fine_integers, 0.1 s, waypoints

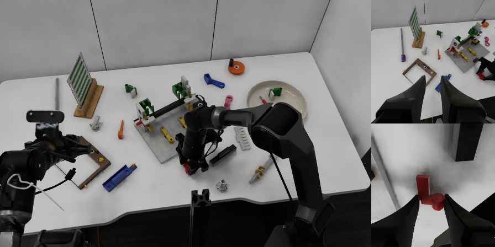R 246 -25 26, -13 14 -98, -88 -48 5, 39. L 203 266 288, 68 -16 -72, -17 -98 6, 22. Camera -291 43 1039, 57 -6 -82, -10 -99 0
24603,-2531,2622,-26380,15808,2876,3908,20313,26645,28804,27928,-2045,11238,2165

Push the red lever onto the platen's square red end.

23886,-2062,4715,-27109,12528,3518,0,21874,21123,26705,26665,-2501,8459,2115
